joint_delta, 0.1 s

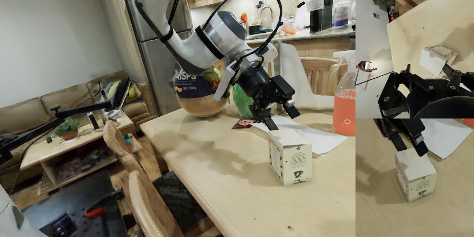R joints -1 41 9 -97 -54 110 46, 625 -83 143, -9 -70 -70, 10 70 -71, 88. Camera 229 -387 416, 35 85 -39, 86 -46 -23

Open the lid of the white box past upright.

R495489500490500502493500
